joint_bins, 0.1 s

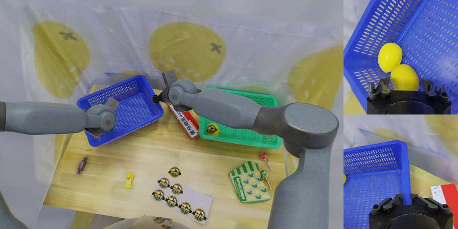R joints 26 69 -76 81 120 -27 25, 606 99 100, 39 45 -80, 54 -82 -20, 16. L joints -49 -47 115 -106 -130 28 -55, 480 343 43, 32 38 -87, -29 -83 -47, 69. Camera 131 -36 863, 46 5 -88, 11 -99 0

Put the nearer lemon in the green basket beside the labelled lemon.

128 128 128 128 128 128 128 0 129 128 128 130 129 128 129 169
